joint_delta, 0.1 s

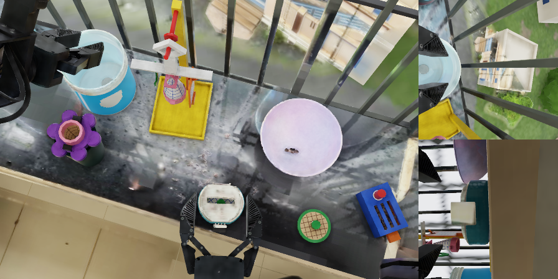R joints -18 -14 93 -81 165 24 103, 313 -20 83, 97 -26 -3, 26 97 0, 87. L joints -45 35 -31 -99 34 73 -20, 592 156 179, 48 -41 -77, -65 -76 0, 39. Camera 174 34 891, 28 -6 -96, -21 -98 0

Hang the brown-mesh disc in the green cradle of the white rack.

R516415441329439435409501 L500500500500500500500501
